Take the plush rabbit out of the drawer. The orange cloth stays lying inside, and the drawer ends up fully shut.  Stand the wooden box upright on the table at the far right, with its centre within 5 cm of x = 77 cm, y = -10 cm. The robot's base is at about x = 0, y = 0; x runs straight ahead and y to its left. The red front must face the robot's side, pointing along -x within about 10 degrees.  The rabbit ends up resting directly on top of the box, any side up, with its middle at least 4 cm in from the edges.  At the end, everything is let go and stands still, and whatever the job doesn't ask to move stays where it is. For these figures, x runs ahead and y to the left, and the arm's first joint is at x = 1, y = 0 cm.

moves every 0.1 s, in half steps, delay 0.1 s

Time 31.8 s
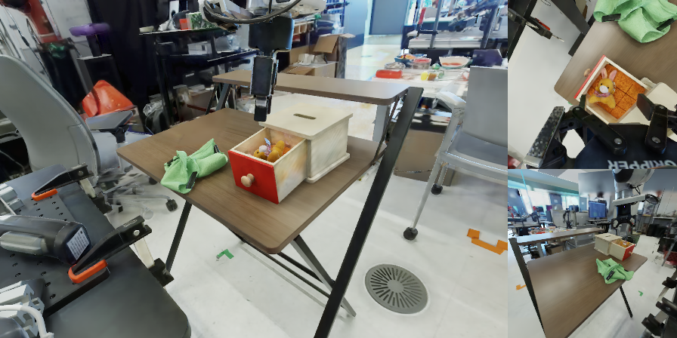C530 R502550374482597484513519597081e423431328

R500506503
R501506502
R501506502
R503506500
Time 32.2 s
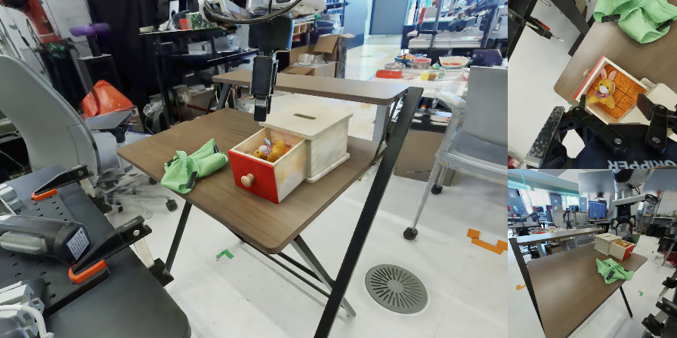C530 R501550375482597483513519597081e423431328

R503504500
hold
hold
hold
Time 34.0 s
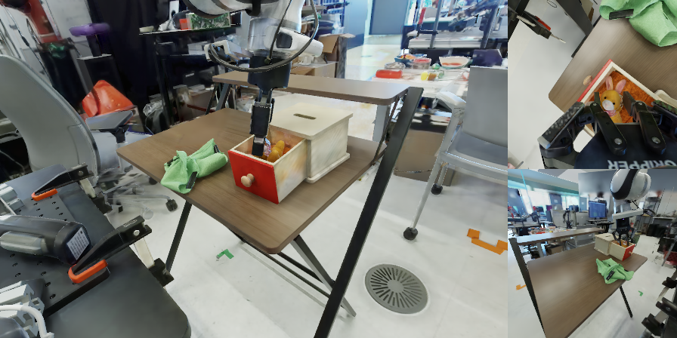C530 R498566372478595480508523597042e426438330

R503512500505496497500
R501506502
hold
hold
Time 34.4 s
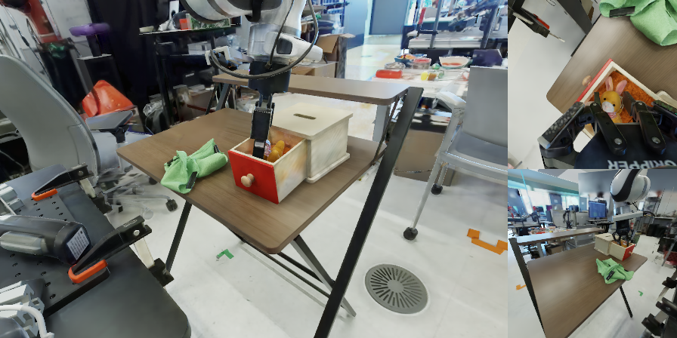C530 R498567372478595480508522597042e427439331

hold
hold
R496500498
R495498496
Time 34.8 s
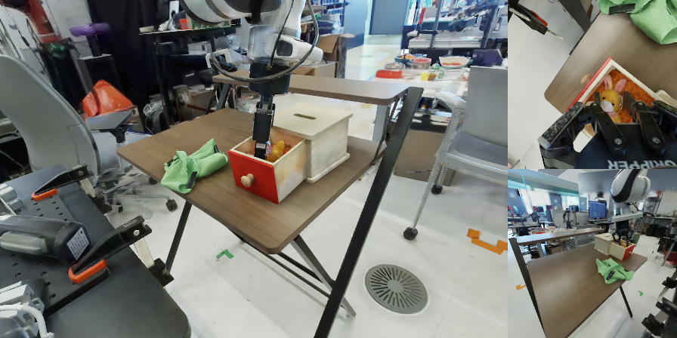C530 R499568372480596481507521598042e427439331

R496494498
R496492498
R497492500
R497492500
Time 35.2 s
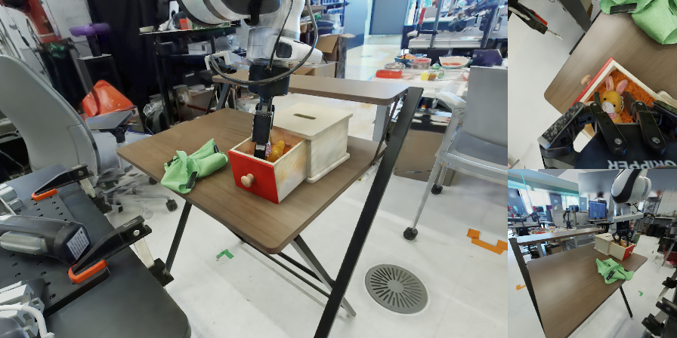C530 R498567372480596481507521598042e426438330

R498496501
hold
hold
hold
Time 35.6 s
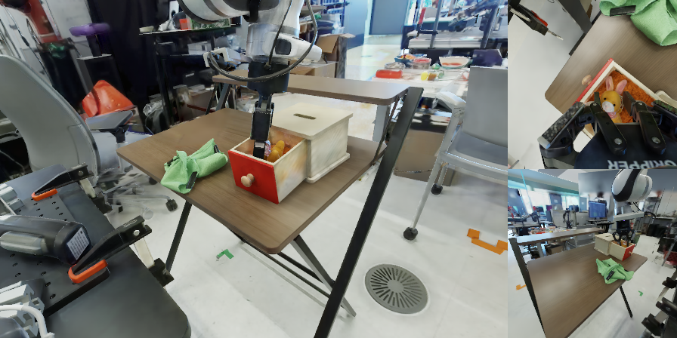C530 R498567372479596481507520598042e426437330

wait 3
R500504500
R500506500
R500506500500500500460
R500504500500500500460
R501504502500500500461
R501504502500500500471
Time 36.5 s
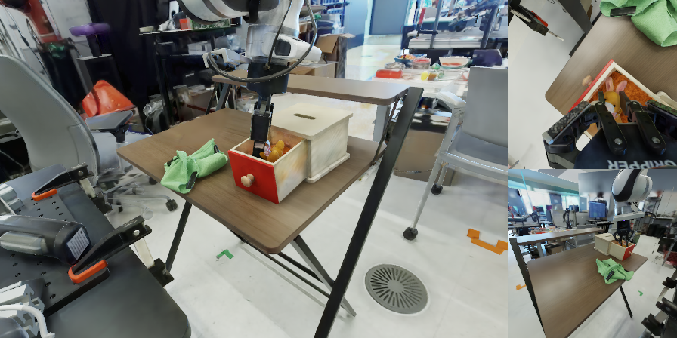C530 R498567372479596481507520598025e426437330

R501502502499500498475
R501502502499500498475
R503484500499502498475
R503468500
R504434502
R504404502
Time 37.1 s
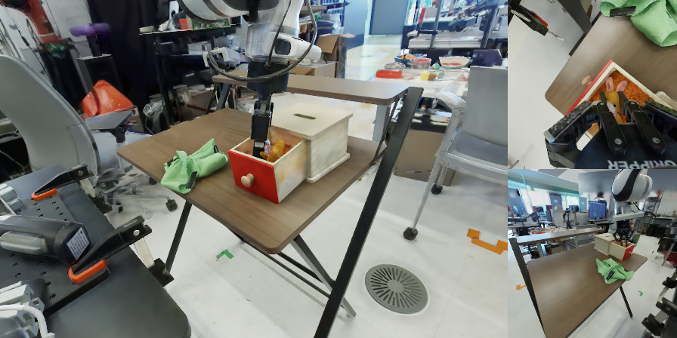C530 R499565372480596482507520598025e425436329

R505388504498498501490
R506384505500496500490
R524408520503486498490
R540436533505478494490
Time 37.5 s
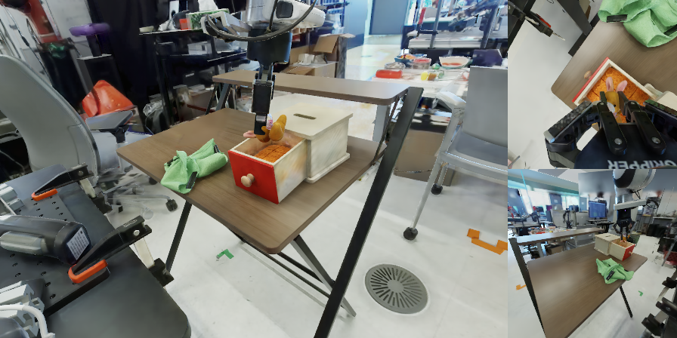C530 R501551374482597484505517598025e423431328

R561464552510470490490
R577486568515464487490
R594498581518458485490
R605508587520456483490
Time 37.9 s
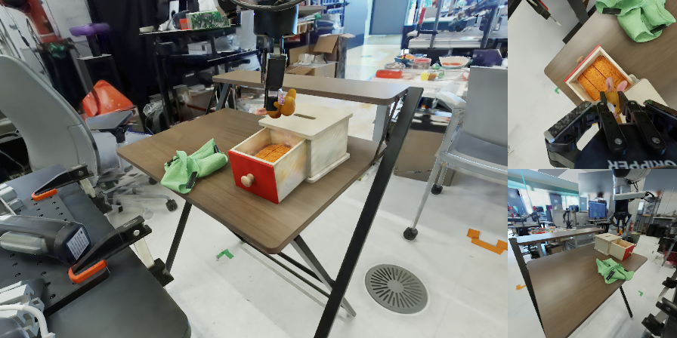C530 R509545383490599490490509599025e424432328

R602522580518460485490
R595532573517464486490
R574540553512476489490
R555544537508484494490
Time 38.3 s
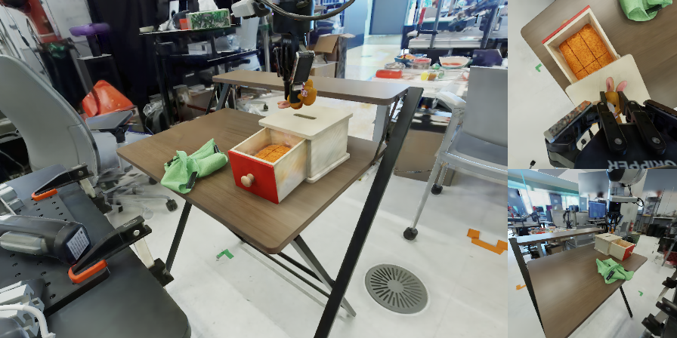C530 R520547392498600498472502596025e428440329

R536538524505490497490
R526528516503494498490
R519516513
R515508511
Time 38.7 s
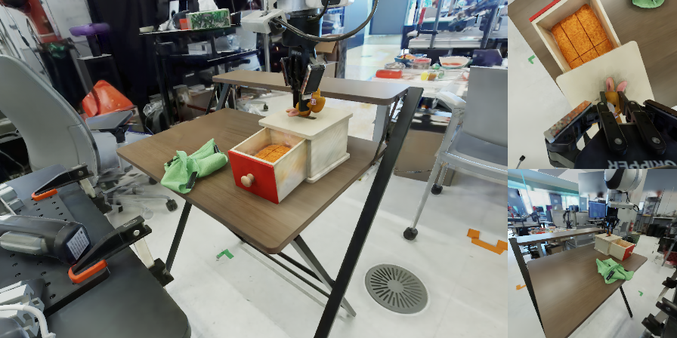C530 R523552394499600499469500595025e430445330

R512504511
R511502509
R510504508
R508504504
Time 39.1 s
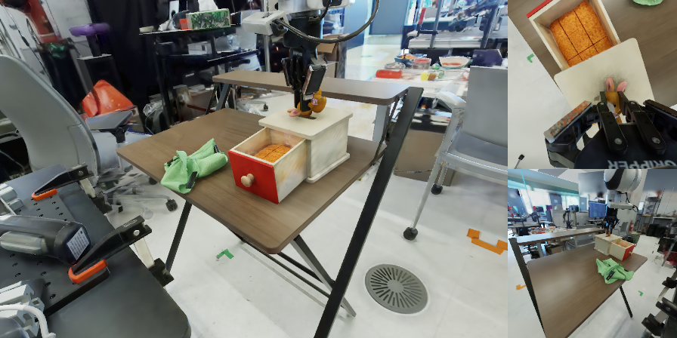C530 R524552395499600500469500595025e431446330

R504504502
hold
hold
hold
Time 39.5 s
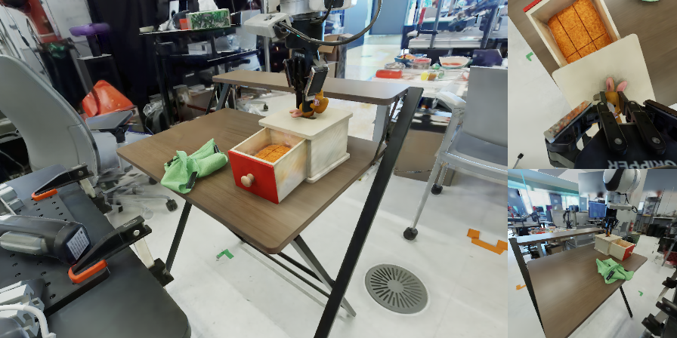C530 R525553396500600500468500595025e431448331

R498498497
R496498498
R496498498
R496498498
R496498498
R496498498
hold
